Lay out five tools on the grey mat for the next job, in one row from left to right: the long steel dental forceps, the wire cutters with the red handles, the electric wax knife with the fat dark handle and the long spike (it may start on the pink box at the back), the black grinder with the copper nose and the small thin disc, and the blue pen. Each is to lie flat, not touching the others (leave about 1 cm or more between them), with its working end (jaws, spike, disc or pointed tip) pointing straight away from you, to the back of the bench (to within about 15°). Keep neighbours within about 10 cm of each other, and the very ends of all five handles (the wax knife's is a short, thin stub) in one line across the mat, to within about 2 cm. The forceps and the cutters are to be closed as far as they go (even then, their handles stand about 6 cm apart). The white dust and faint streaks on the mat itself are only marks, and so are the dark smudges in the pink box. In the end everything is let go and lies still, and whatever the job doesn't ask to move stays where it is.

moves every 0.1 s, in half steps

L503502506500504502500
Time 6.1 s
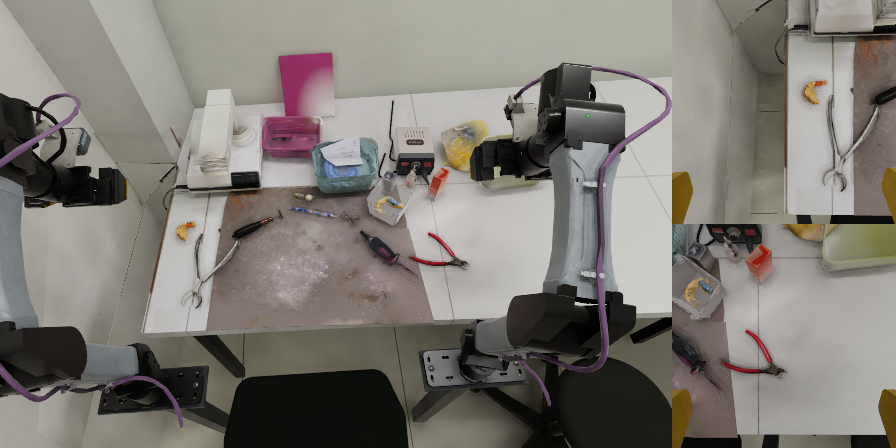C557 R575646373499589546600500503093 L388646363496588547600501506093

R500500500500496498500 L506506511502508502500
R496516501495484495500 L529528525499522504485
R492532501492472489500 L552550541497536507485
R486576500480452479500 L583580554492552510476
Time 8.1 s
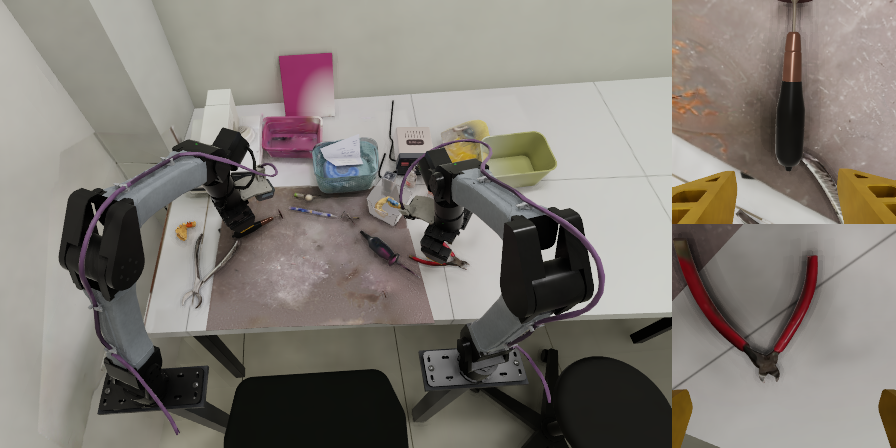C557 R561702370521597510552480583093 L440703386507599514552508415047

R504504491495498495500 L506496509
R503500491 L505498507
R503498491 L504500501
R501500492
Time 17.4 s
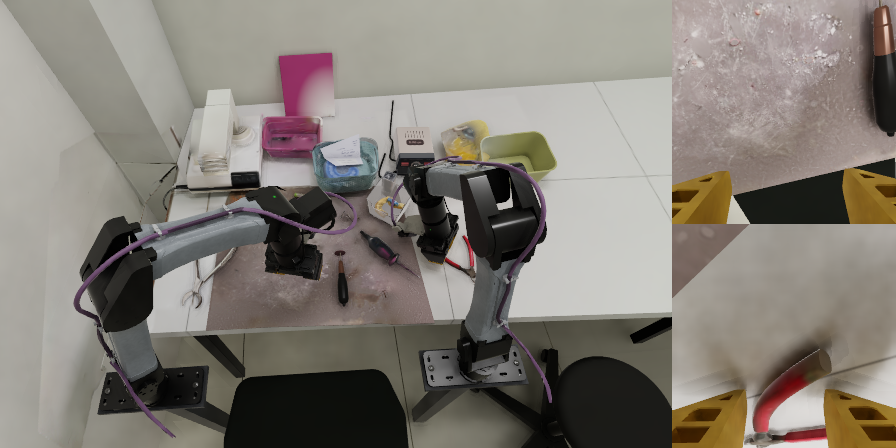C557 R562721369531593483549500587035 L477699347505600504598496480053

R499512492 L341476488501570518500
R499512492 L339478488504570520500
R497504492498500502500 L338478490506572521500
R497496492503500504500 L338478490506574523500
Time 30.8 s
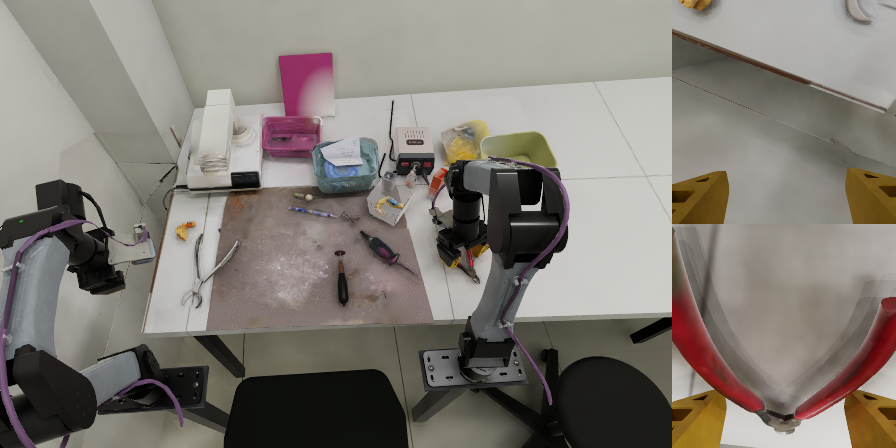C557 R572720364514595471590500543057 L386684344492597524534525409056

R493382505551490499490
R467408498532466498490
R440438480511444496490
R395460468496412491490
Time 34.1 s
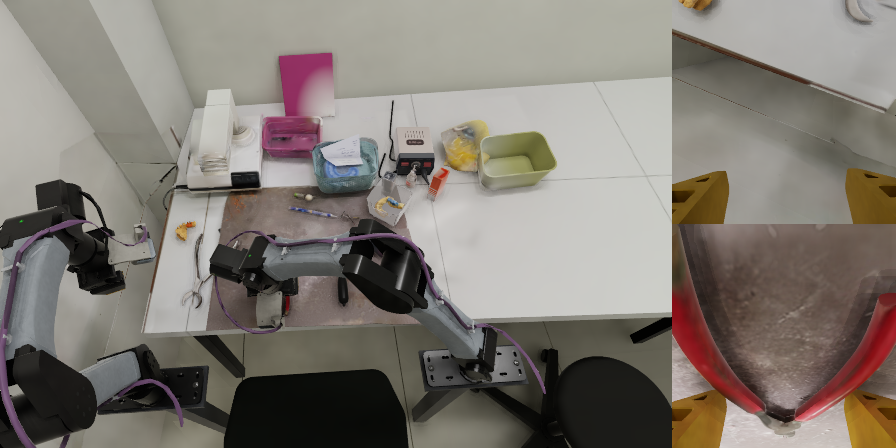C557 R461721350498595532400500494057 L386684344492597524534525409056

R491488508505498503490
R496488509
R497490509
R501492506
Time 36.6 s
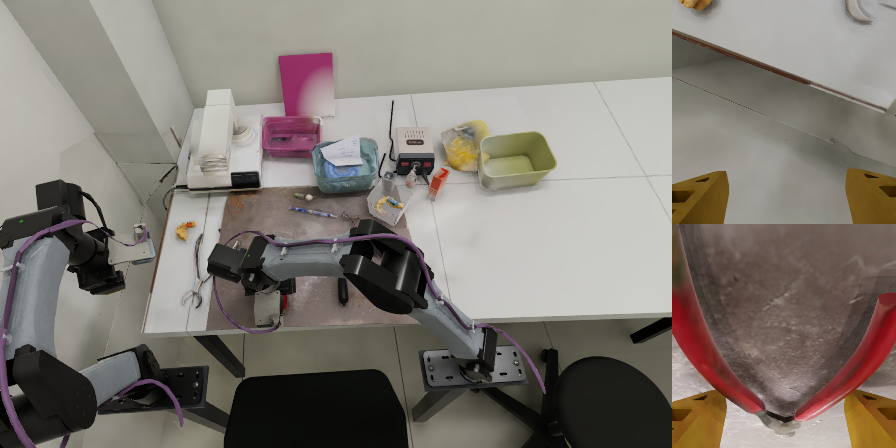C557 R459720350496594534400499492058 L386684344492597524534525409056

R504498497500500500516
R504498497500500500513
R504498497
R504500497
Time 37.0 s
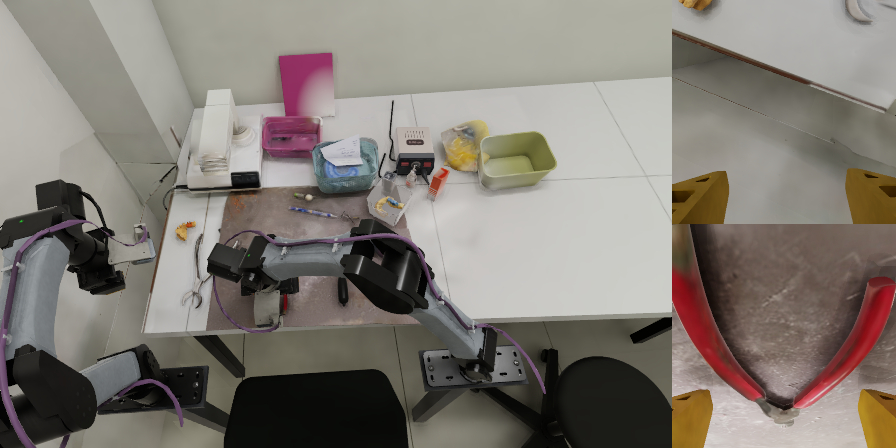C557 R459719350496594534400498492072 L386684344492597524534525409056

R504502497
R504504497
R502504498
hold
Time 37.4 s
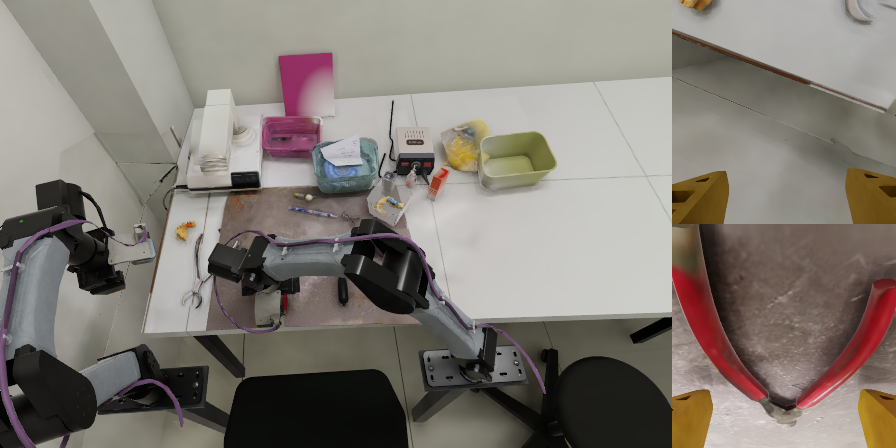C557 R459719350496594534400499492072 L386684344492597524534525409056

hold
R500496500 L501498504
R500490500500502502500 L503498506500502498500
R500464500503502508500 L513490526501508496500
R500438500504502513500 L523482547503514493500
R498418500505502517500 L543468582504524491500
R496412503506502521500 L559456605508530488500
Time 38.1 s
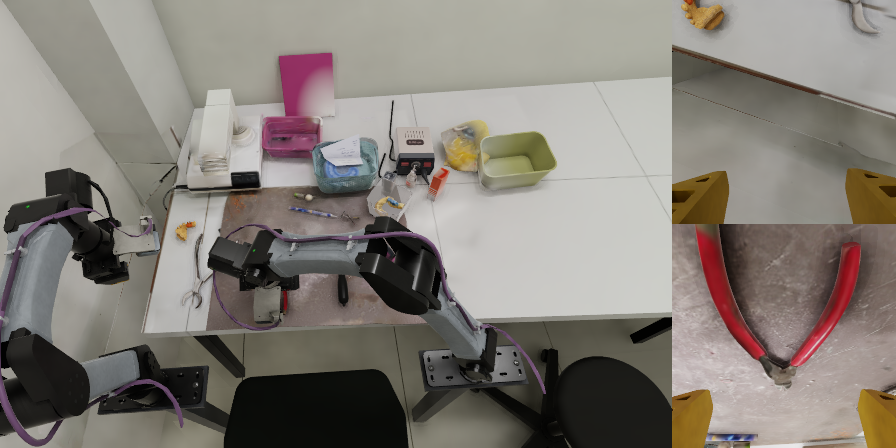C557 R459709350489593536401492492072 L390682350495597523526524407056

R511438502503508516500 L580456618510534486500
R527464501500516510500 L592462616509536484500
R564484505495530505500 L606470613507536482500
R599490507491542504500 L615476609507536481500
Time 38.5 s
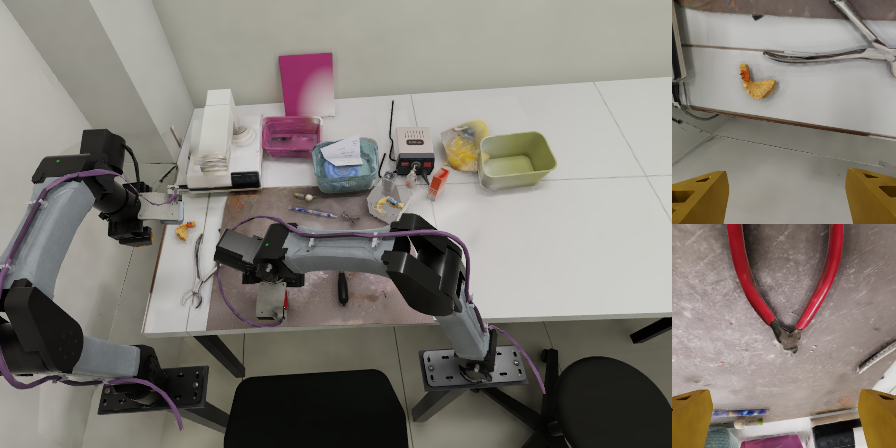C557 R465703349487592537401486499072 L403677368504597526508525404056

R634484509489552504500 L627482605505536481500
R654474519489560506500 L635488598505536481500
R662474522487562508500 L648492589505536481500
R661478516487562506500 L655498582502536479500
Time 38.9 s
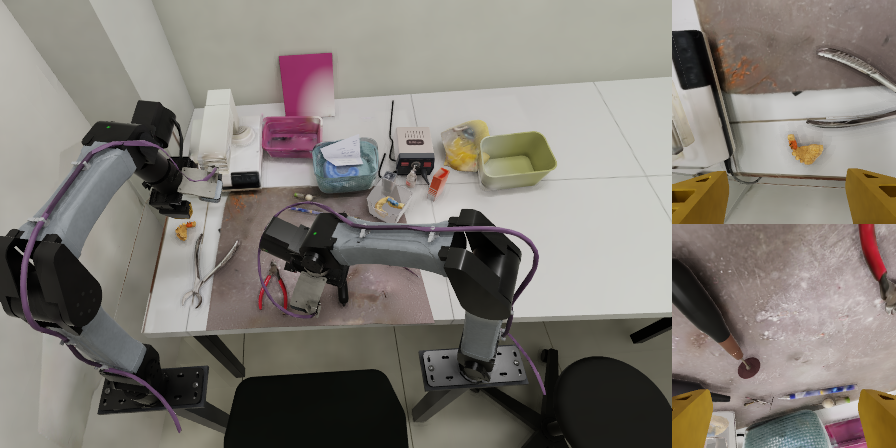C557 R486698350494593536404485523072 L421676381513596525491526404056

R660484508485560507500 L665506570502538479500
R657488504483558507500 L672512563500538480500
R658488500483558509500 L679520545498538480500
R656488498483556509500 L685524536498538480500
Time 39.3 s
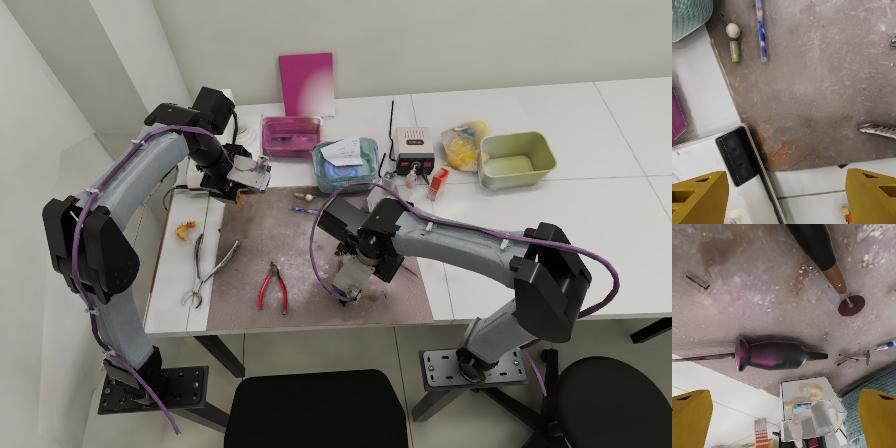C557 R517693353502594534419482555072 L450679391524595520470527408056

R652488497482552511500 L688532515496536480500
R650488496482550511500 L691538502496536480500
R646488496484548513500 L694544485495536481500
R641490495484542515500 L695548477494538479500
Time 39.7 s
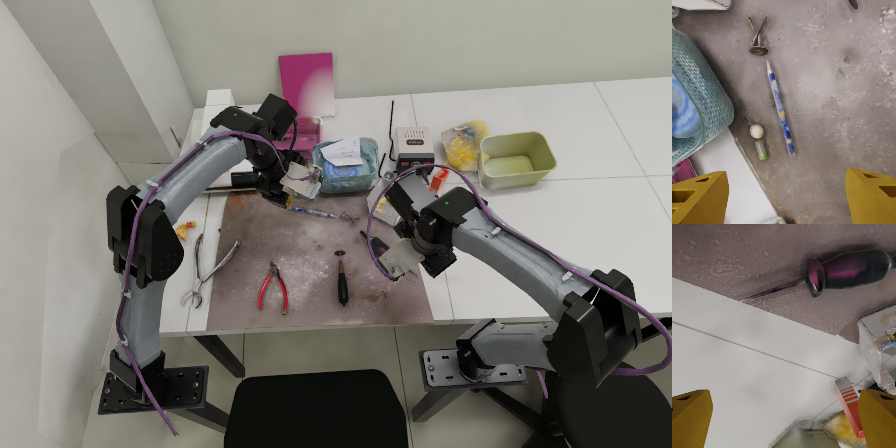C557 R541689355506595531440479577072 L475684391531594514455527415056

R640490497487540517500 L694554459492538479500
R636488500489538516500 L691560445493538481500
R631488503491536518500 L680564429493536481500
R625486506495536517500 L670564419491536483500
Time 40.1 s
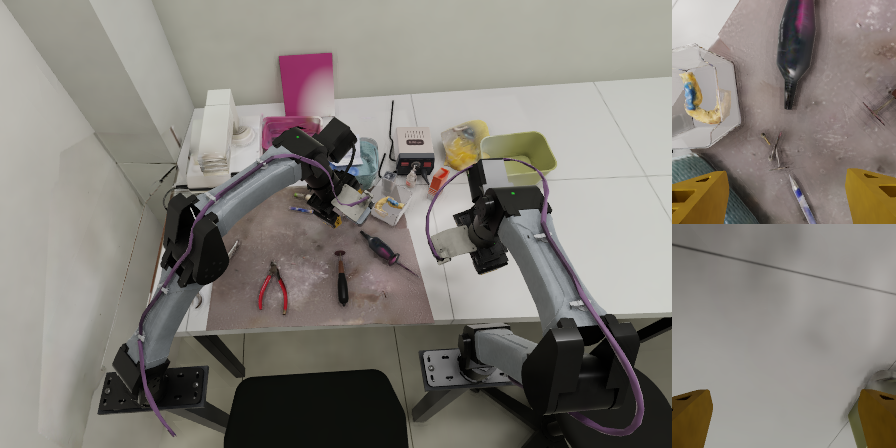C557 R571687355511596525475479594072 L507695381539592503438528427056

R595482511499528516500 L634554429491528485500
R569480520502520514500 L602542447494520487500
R530488521500506512500 L557530467492512491500
R509494519500498510500 L535516490494504491500
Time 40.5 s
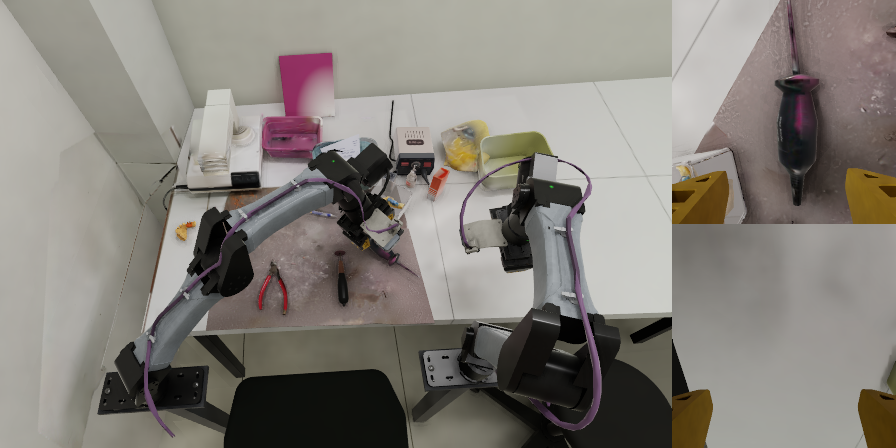C557 R583685355512597523490478597072 L521700371541591497431529434056

R499494518501494508500 L522510500494502491500
R497494517501494508500 L518512501494502491500
R497494517501496508500 L518510501495502493500
R497494517501496508500 L518512501495502493500
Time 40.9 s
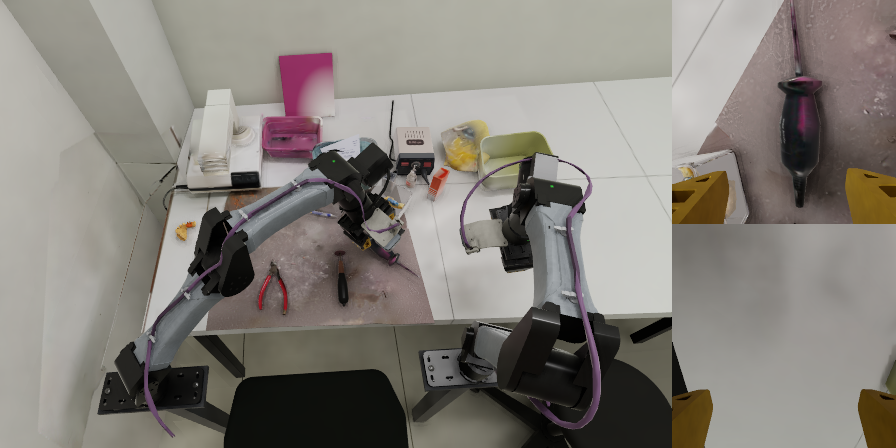C557 R583685355511597523489478597072 L522700371542591497431530434056

R499494516501496508500 L518512501495502493500
R499496514501498508500 L512514498495502495500
R497498509 L510510500
R497500505 L507502503
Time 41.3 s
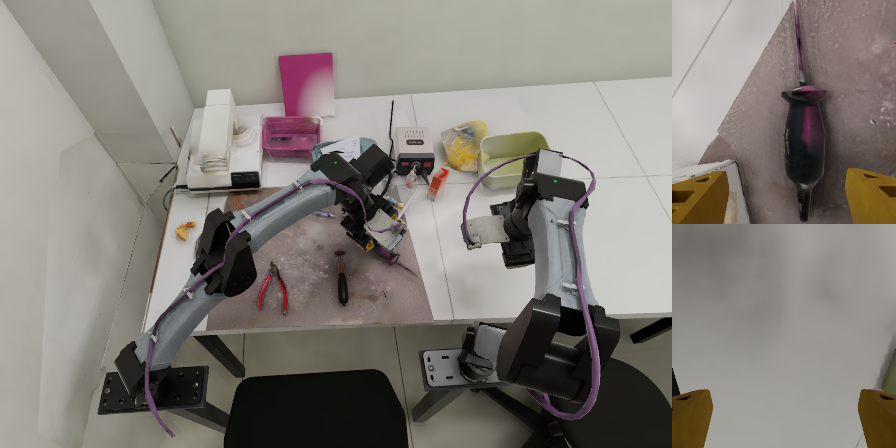C557 R583684357507597524489477597072 L523702371544590495431530434056

L504502501
hold
hold
hold
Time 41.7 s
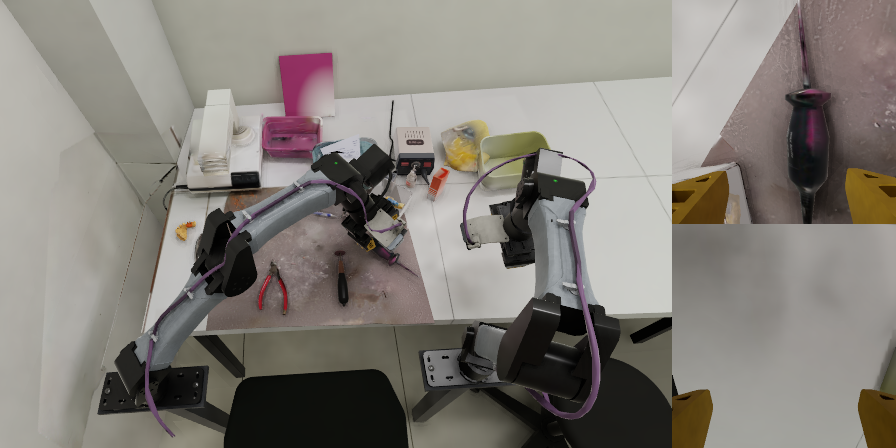C557 R583684357507597524488477597072 L524702371545589495431531434056

hold
hold
L499508504500496500500
L501512506498494500500
L496540503495494505500
